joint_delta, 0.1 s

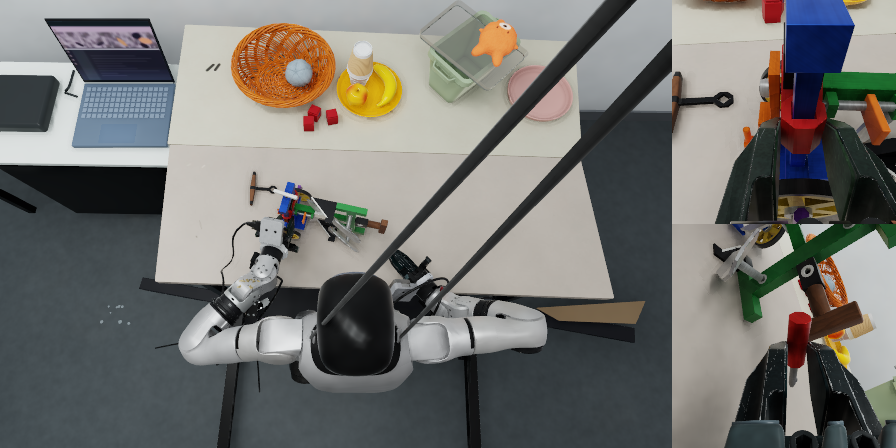R joints -21 -89 75 -37 -11 -5 -45, 206 -101 79, 76 62 -17, 44 -31 84, 11. L joints 2 69 -13 -42 -70 15 31, 289 155 84, 91 -23 -35, -22 -97 6, 22. Camera -37 39 1046, 31 0 -95, 1 -100 1

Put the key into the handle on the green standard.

R449581495544320530537489 L500500500500500500500478
